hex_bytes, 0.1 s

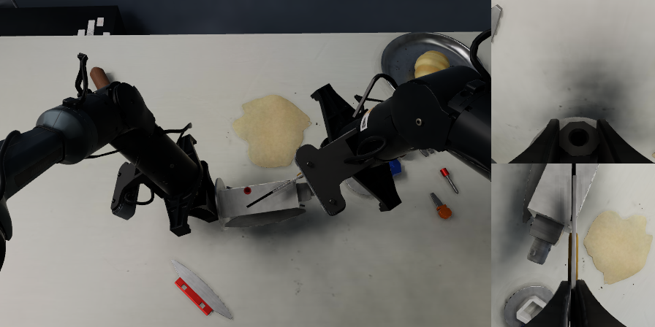R 113 490 283, -24 92 31, -51 -39 77, 3. L -53 585 257, 48 86 -16, -3 20 98, 27. Camera 640, 0 87 49, 100 0 0

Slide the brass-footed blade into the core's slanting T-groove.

8108008167FB7F9803FFF800800800800800800FED
